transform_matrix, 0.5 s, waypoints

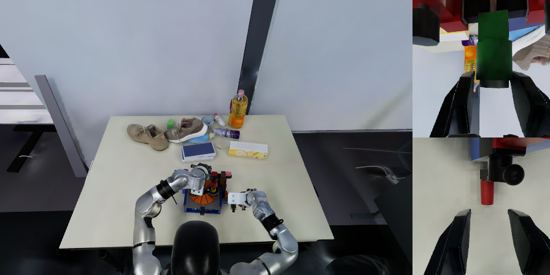R 355 -173 61, 34 27 -90, 93 4 36, 33. L 409 0 229, 74 -17 -65, 21 98 -2, 32. Camera -84 -17 987, 66 2 -75, 7 -100 3
right matrix: -0.133 0.932 0.338 0.355 0.962 0.039 0.272 -0.173 0.240 0.361 -0.901 0.061; gripper: 0.033
left matrix: -0.636 0.208 0.743 0.409 0.118 0.978 -0.172 0.000 -0.762 -0.022 -0.647 0.229; gripper: 0.032

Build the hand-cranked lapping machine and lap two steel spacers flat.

right matrix: -0.133 0.932 0.338 0.355 0.962 0.038 0.272 -0.173 0.240 0.361 -0.901 0.060; gripper: 0.034
left matrix: -0.623 0.224 0.750 0.412 0.129 0.974 -0.183 -0.003 -0.772 -0.017 -0.636 0.239; gripper: 0.000
